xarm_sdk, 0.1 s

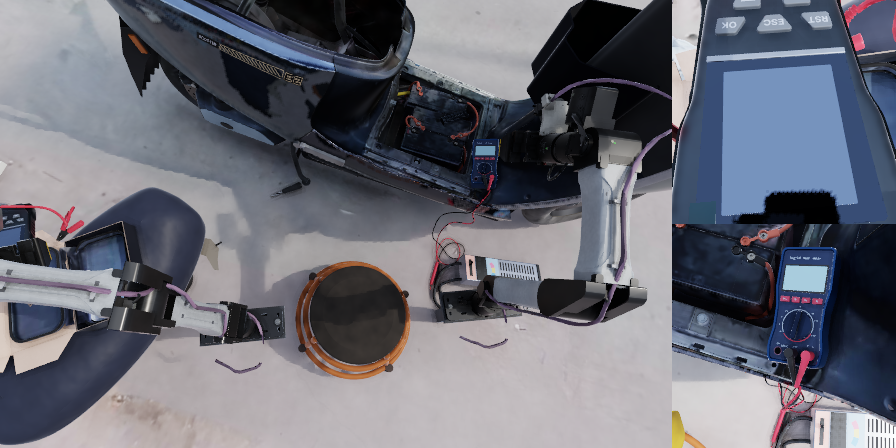R 303 -363 253, 51 -5 -86, -8 -100 1, 84. L 129 666 273, 45 24 -86, 21 -96 -16, 76. Camera -84 137 953, 32 -8 -94, -9 -99 6
right.set_servo_cartesian([303.0, -363.0, 252.6, 179.4, -30.9, -4.6])
right.set_gripper_position(757)
left.set_servo_cartesian([129.3, 666.2, 272.6, -169.3, -28.8, 6.9])
left.set_gripper_position(683)

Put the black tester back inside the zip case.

right.set_servo_cartesian([302.9, -362.8, 252.6, 179.4, -30.9, -4.5])
right.set_gripper_position(764)
left.set_servo_cartesian([133.2, 660.7, 284.2, -168.0, -31.3, 4.8])
left.set_gripper_position(507)
